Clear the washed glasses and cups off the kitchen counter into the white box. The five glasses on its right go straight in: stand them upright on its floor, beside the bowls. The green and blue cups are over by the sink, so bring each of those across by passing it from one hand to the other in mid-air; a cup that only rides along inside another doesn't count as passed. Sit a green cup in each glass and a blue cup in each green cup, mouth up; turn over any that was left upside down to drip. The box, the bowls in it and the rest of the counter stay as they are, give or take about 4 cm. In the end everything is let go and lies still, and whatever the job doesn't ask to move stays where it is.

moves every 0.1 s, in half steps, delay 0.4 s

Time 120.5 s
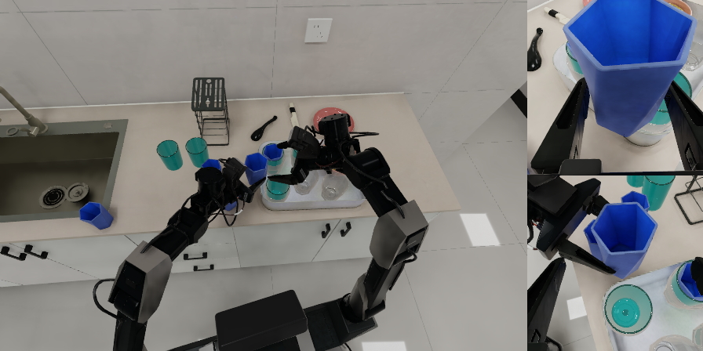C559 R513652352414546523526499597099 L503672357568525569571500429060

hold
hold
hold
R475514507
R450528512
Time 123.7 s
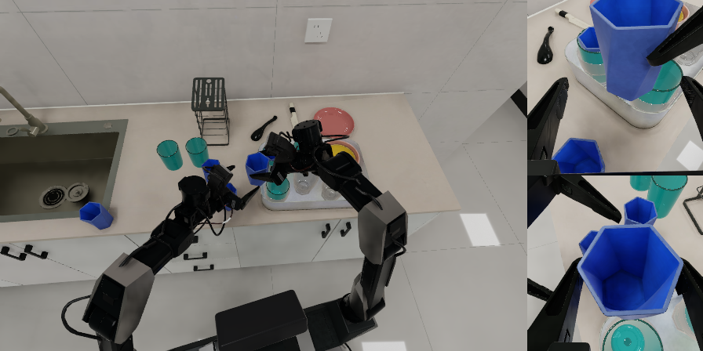C559 R500661356414546523525498597067 L493668349565523572574501433095

R511492505501512502490 L444516525498484499500
R515498511500518500490 L437516529498482499500
R515496511500520500490 L422520537499476502500
R511494505502512501490 L444514525499484502500
R511494505502512501490 L449518524498486499500
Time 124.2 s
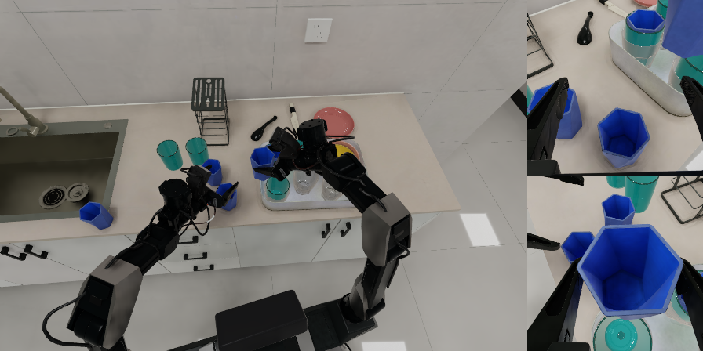C559 R504661360418547534538499592067 L477671354554524581583500445095

R514498510500518500490 L437520529498482499500
R515498511500520500490 L422524537500476500500
R509496505502512501490 L444520525500484500500
R507496504501512502490 L447518523498484499500
R512500508499516502490 L437518529498482499500
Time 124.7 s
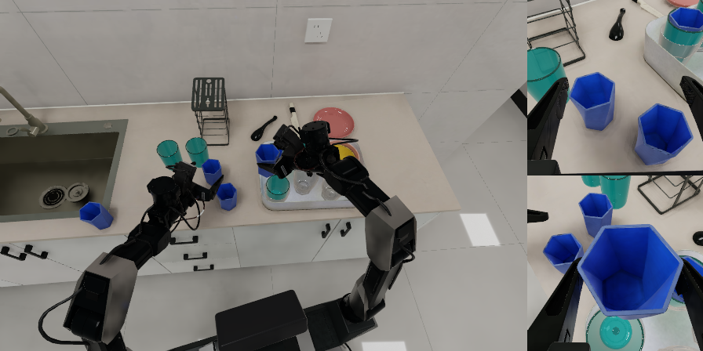C559 R508661364425547546552499585067 L464673360542524587590500456095

R514502509500518500490 L422520537499478502500
R509498505502512501490 L444514527500484500500
R507498504502512501490 L446512525500484500500
R510500507500518500490 L437512529502480501500
R510502507500518500490 L427514534502478501500
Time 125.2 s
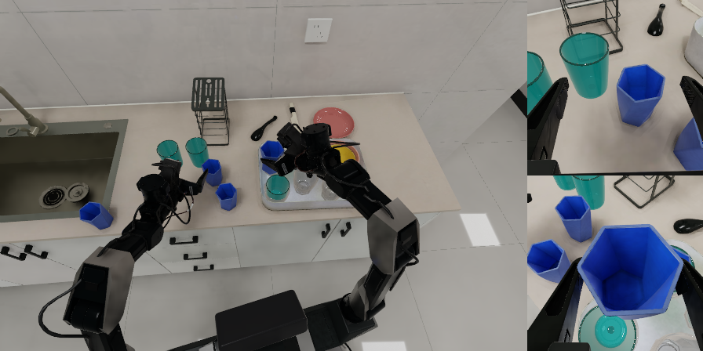C559 R511661367433547557565500576067 L450678366529525592595500470095

R507500504502510501490 L444514525500484500500
R505500504502508501490 L454510521500488500500
R507500504499510502490 L456506520500488500500
R506500502499510502490 L457506518500486500500
R504500501502508501490 L464506514500490500500
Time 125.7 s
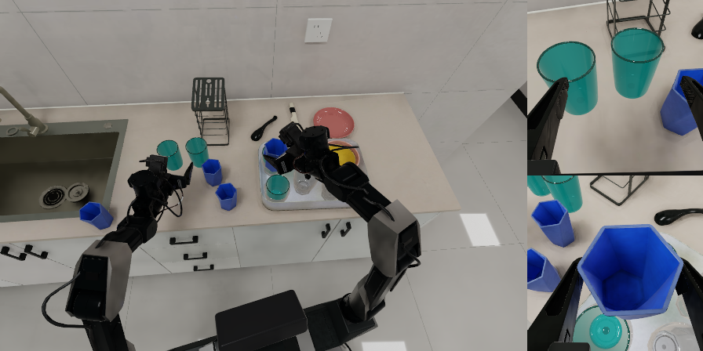C559 R514661370442547566575500567067 L437682373515525596599501484095

R502498501502506501490 L471508512500492500500
R502498501 L474504511501492498500
R502498501500504500490 L476504509501494498500
L477504508500494500500
R501500498500504500490 L477504508500494500500
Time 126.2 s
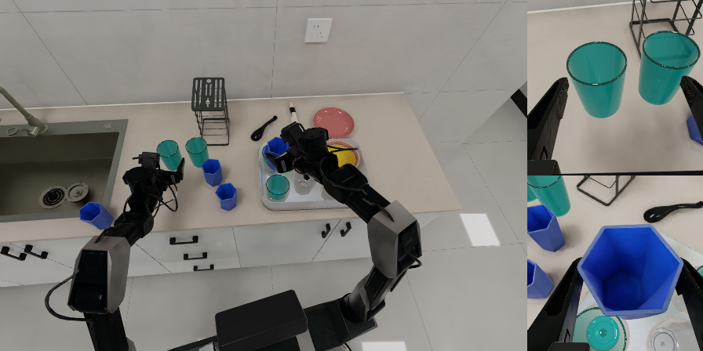C559 R516662372447547571580500560067 L430683377508524597600501492095

R502500501 L477504508500494500500
L481502507
L486502504
L489500501
L491502501
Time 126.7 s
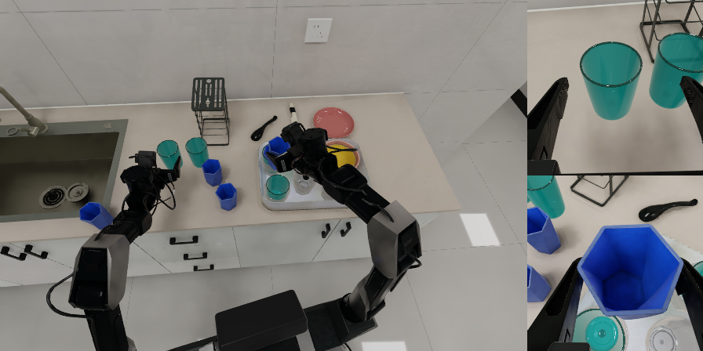C559 R517662372450547572582500557067 L426684378505524597600500495095

L491502501
L491500501
L492500500
L496500501
hold
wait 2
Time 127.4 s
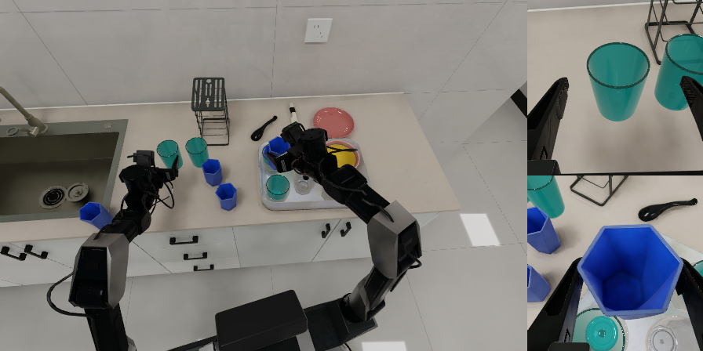C559 R517662372450547573582500557067 L424684379503524597600500497095

R519502519 L499524516
R539504535 L500546534
R559506552 L500568542
R562506557 L499570544
R553510552 L501554538
R554512550 L501542532
R555512552 L502538528
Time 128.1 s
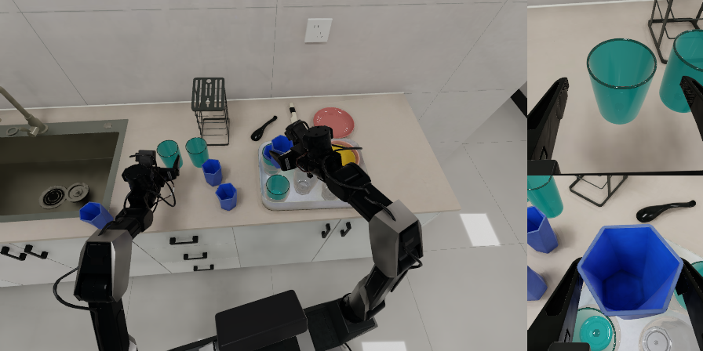C559 R520662375448546572581500559067 L424690383503525597600500497095

R554512550 L501530523
R549532544 L501524517502500501486
R542552540 L500524515502500501486
R534552531 L501518511502500501492
R521566519 L500510506500500500460
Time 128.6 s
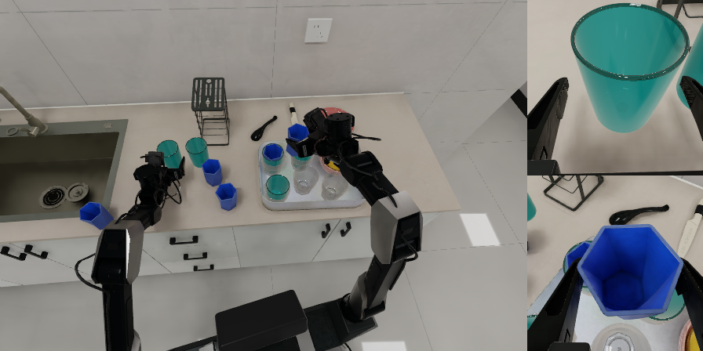C559 R533662386448545572581499558067 L424703391502526597600500497095

R508574509 L501502502502500501460
R504564501 L500498500502500501460
R507574496490502497490 L500498500502500501460
R504576499490502497490 L502498501500500500460
R504552501 L502474488500500500460
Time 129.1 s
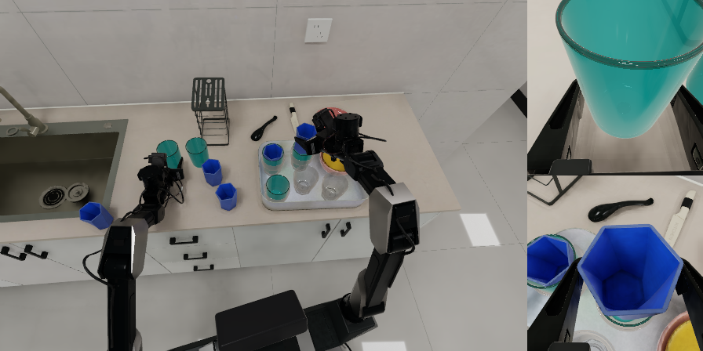C559 R539670393448543574581499558067 L424708393502525597600500498067

R502540501 L500450473
R502526501498500499522 L502424465502508501490
R502518501498500499522 L503416463504514501490
R502512501498500499518 L499420464502516501490
R502508501 L505430462500516500490
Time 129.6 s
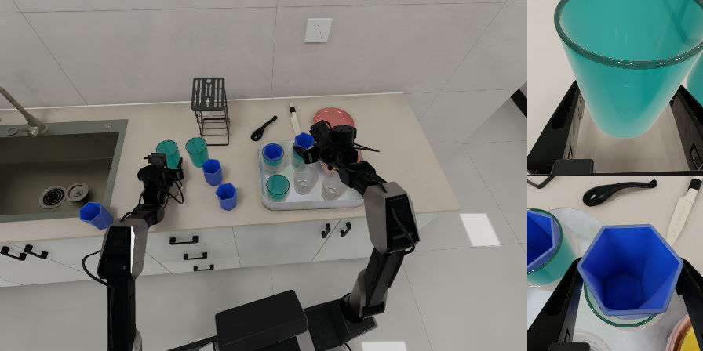C559 R540683393449545573582499557067 L424706392502526596600500498066

R502508501 L516432461502516499490
R502508501 L525434460502516499490
R503492497 L541446462500518500490
R504476493 L559458466500518500490
R506458494 L573468468500518500490
